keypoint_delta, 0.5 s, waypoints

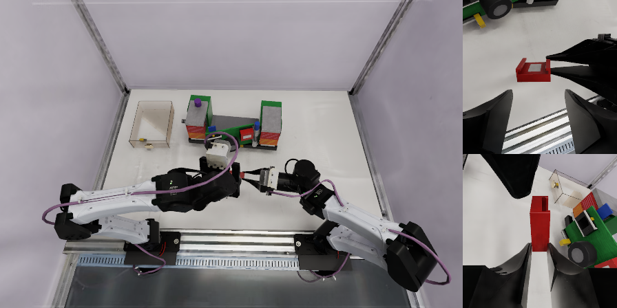R 44 756 351, -98 8 19, 13 -49 86, 20. L -9 698 319, 40 53 75, 92 -24 -32, 64. Camera 956, 0 87 50, 100 1 0

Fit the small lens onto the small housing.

R502490499501475520497493484 L500501500504498499495500502
